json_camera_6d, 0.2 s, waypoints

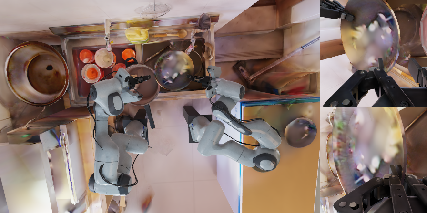R 182 -191 1188, -74 -35 58, 64 -6 77, 6. L -80 -167 1092, 66 -30 69, -71 6 71, 43. Camera 1525, 0 18 -98
{"right": {"position": [0.182, -0.191, 1.188], "rotation": [0.233, -0.935, -0.269, 0.635, -0.063, 0.770], "gripper": 0.006}, "left": {"position": [-0.080, -0.167, 1.092], "rotation": [0.257, 0.951, 0.173, -0.706, 0.062, 0.706], "gripper": 0.043}}

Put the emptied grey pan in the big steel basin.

{"right": {"position": [0.182, -0.191, 1.188], "rotation": [0.233, -0.935, -0.269, 0.635, -0.063, 0.770], "gripper": 0.000}, "left": {"position": [-0.076, -0.168, 1.102], "rotation": [0.257, 0.950, 0.175, -0.690, 0.054, 0.722], "gripper": 0.044}}
